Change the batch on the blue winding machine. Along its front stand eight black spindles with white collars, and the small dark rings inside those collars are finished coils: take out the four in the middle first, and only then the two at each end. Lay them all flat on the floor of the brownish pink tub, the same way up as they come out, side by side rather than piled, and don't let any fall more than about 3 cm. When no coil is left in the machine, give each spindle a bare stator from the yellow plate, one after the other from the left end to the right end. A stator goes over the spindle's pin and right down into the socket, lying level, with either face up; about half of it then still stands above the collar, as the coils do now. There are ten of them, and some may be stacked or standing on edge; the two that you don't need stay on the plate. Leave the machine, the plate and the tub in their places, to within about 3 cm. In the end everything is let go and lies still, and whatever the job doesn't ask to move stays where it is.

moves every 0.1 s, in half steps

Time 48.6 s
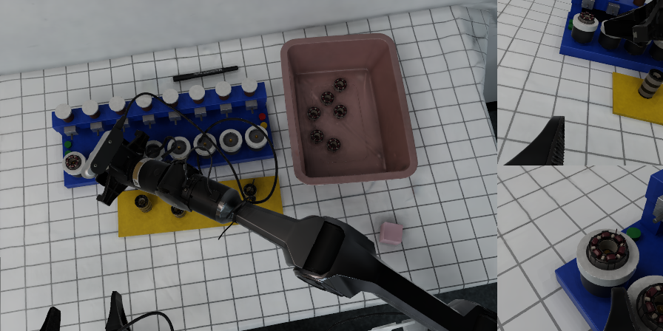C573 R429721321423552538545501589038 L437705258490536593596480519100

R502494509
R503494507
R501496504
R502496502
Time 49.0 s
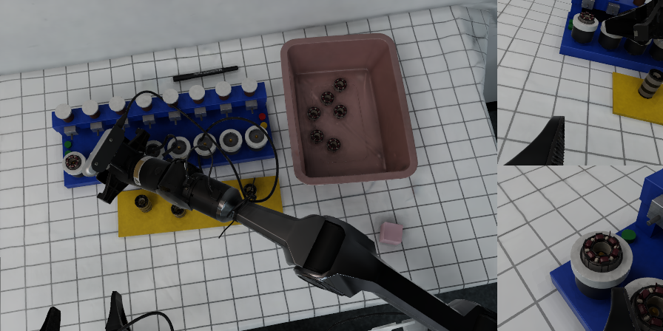C573 R429721322423551538545501589038 L437705258490536593596480519100

hold
hold
hold
R500496500
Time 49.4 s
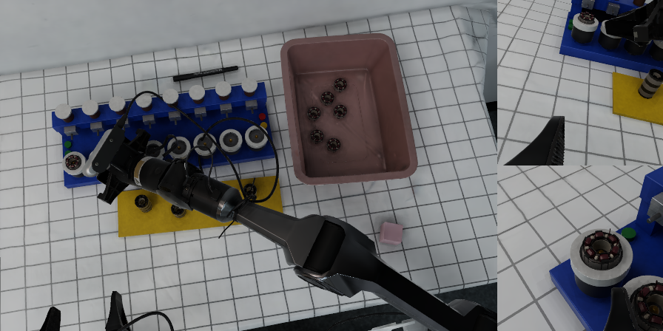C573 R429721322423551538545501589038 L437705258490536593596480519100

R500496500
R500494500
R500496500500500500476
R500496500500500500476
R500496500500500500488
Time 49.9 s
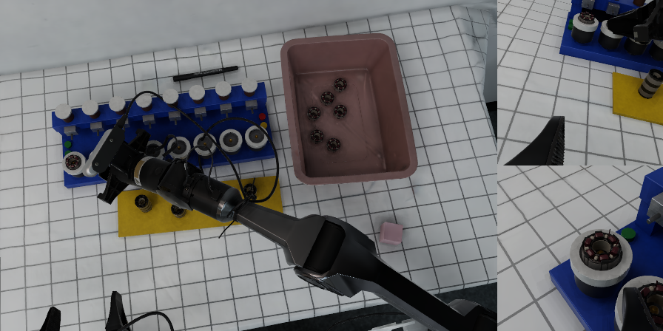C573 R429721322423551538545500589025 L437705258490536593596480519100

R500496500500500500490
R500496500500500500490
R500498500500500500490
R500478500
R500460500
R512420500
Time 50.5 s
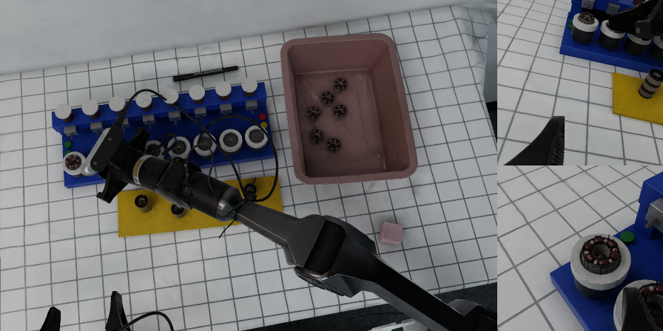C573 R430718322424552538545500589024 L437705258490536593596480519100

R524388501
R573406522498500498490
R618442541495500493490
R648488559494500491490
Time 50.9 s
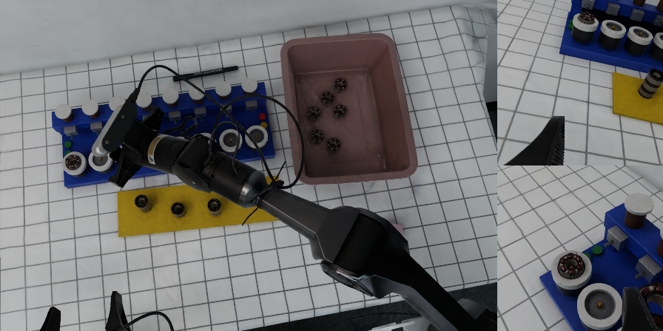C573 R439703324424553538544500590024 L437705258490536593596480519100

R654508568496500491490
R652510568498498491490
R649504563497498493490
R649502561495496493490
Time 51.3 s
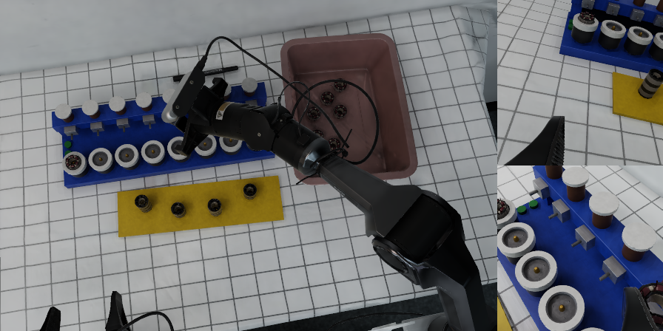C573 R469702339428558537545499589024 L437705258490536593596480519100

R650506555493496493490
R651510553494494491490
R649512551494494491490
R649512551494494491490
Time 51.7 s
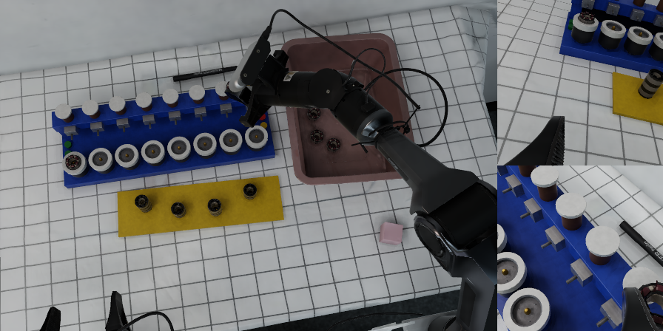C573 R496702350431562536545498589024 L437705258490536593596480519100

R647512551492494490490
R644520548490494490490
R638528547490494490490
R616558541493492493490
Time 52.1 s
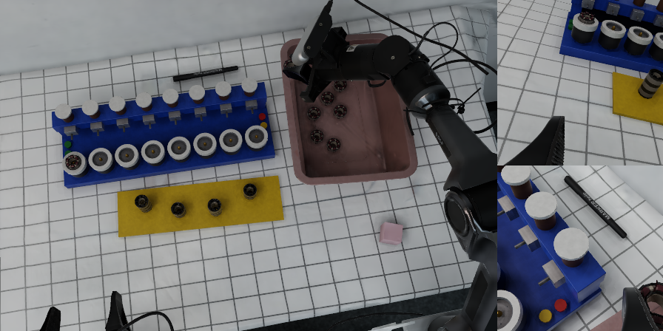C573 R522703360434567535545498589024 L437705258490536593596480519100

R598592533495492495490
R554622516494494499490
R520638502494496501490
R499626496493496503490
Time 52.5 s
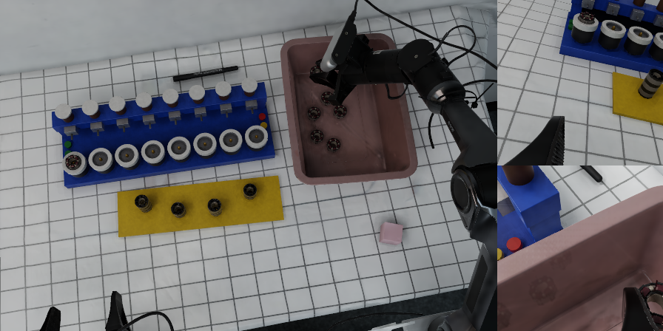C573 R533720364435569532543498590024 L437705258490536593596480519100

R491606494
R491576496
R491560496
R491540494
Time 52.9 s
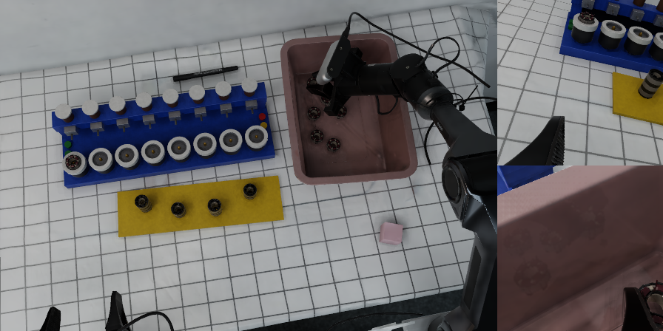C573 R533730364435568532542498591024 L437705258490536593596480519100

R491528492
R491522492
R493520493
R491522492
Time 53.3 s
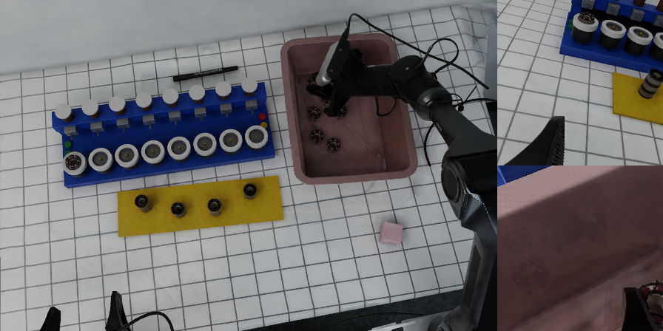C573 R533731364434568532542498591024 L437705258490536593596480519100

R491522492
R493518493
R497512493
R497504495
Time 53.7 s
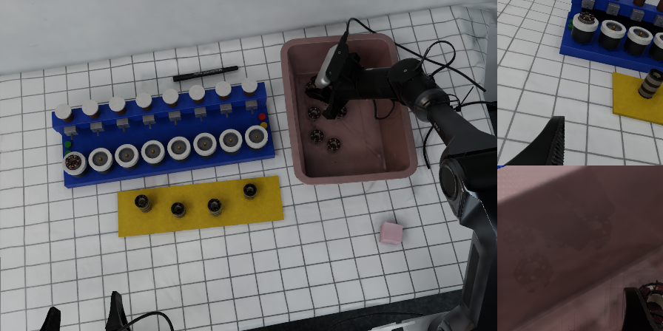C573 R533733363434568531542500591024 L437705258490536593596480519100

hold
hold
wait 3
R500500500500500500514
R500498500500500500509
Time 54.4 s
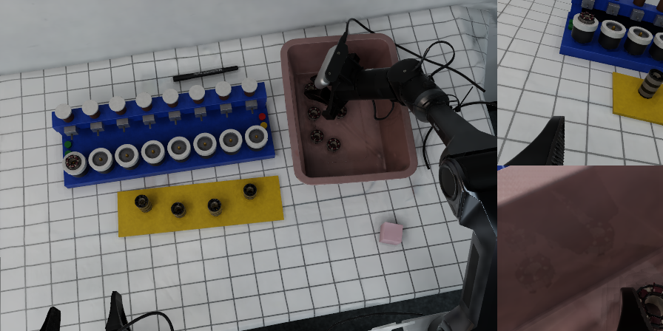C573 R532733363434568531542500591031 L437705258490536593596480519100

R500480500500500500505
R500460500
R500410500
R498364502
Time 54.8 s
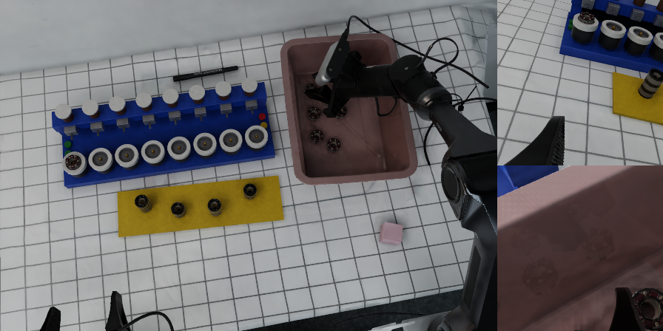C573 R533727363434569530543501590034 L437705258490536593596480519100

R505330497502502498500
R512320490500506498500
R540344459497520493500 L496494509491500502491
R568368434496534491500 L495488517483500503491
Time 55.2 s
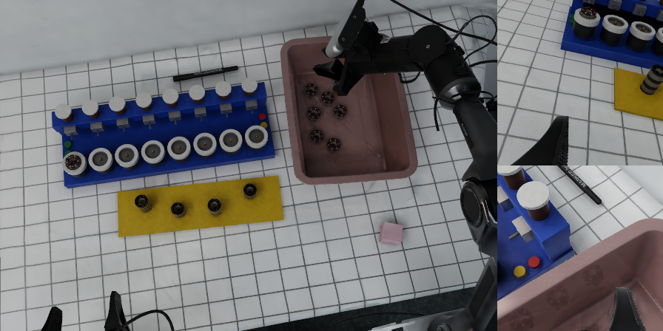C573 R534703362436569533546500589034 L437705258490539592596480519095

R586394413496542489500 L489474537477500506482
R597410407496548489500 L486462552475500505486
R602422403500552492500 L482460574475500505480
R602428401503554493500 L477462587474500507486
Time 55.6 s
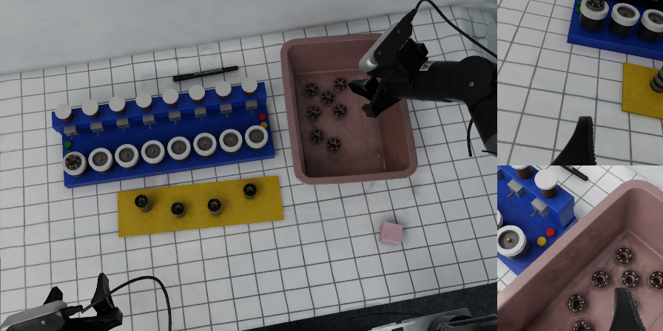C573 R548685342450574545567500574034 L435701266488556582596486523068

R603440398509556496500 L474472605474502507480
R602450393511558498500 L472478617475502505486
R600464391514558501500 L465492630477502506482
R601474389518558503500 L463502640479502504488
